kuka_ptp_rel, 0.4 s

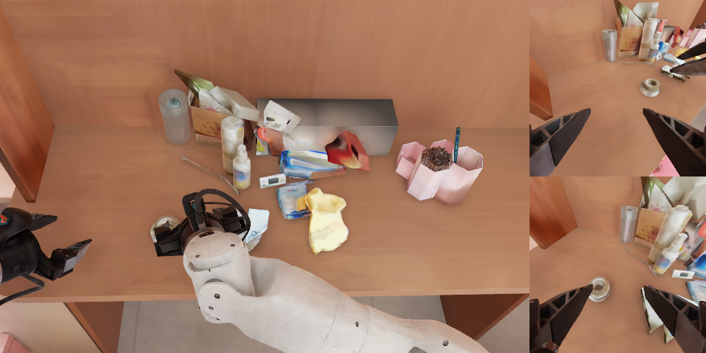R joints -53 -73 25 -107 78 36 -70, 458 81 85, 73 26 -63, 33 -94 0, 79. L joints 94 -67 -116 -108 13 39 -70, 436 295 84, 66 -46 -59, -57 -82 0, 79. Camera 3 -6 849, 59 -5 -81, -3 -100 4

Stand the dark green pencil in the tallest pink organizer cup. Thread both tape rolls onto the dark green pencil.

R: PTP_REL {A1 -1.56, A2 -4.65, A3 -1.50, A4 5.32, A5 -4.04, A6 -1.55, A7 0.54}
R: GRIP(79.2)
L: GRIP(79.6)
